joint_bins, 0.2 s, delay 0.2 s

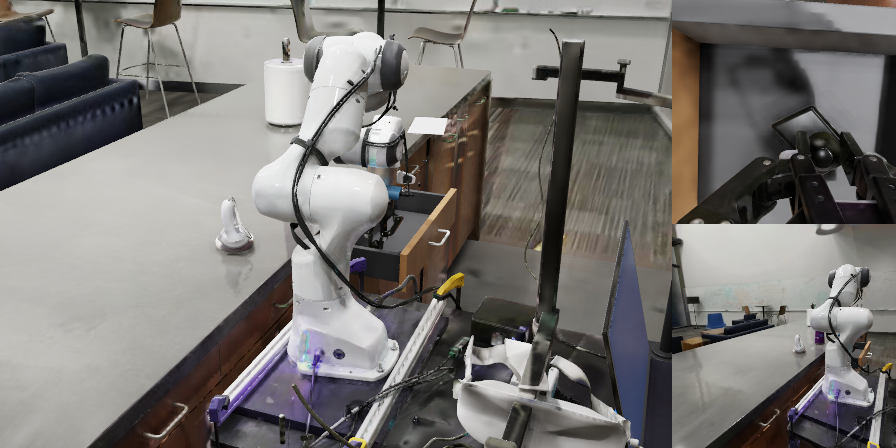R joints -84 40 3 -106 1 134 5, 573 90 2, -21 0 -98, -3 100 1, 28. Camera -1197 -534 865, 85 35 -39, 39 -92 0

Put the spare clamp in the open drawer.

127 129 128 129 129 127 127 133
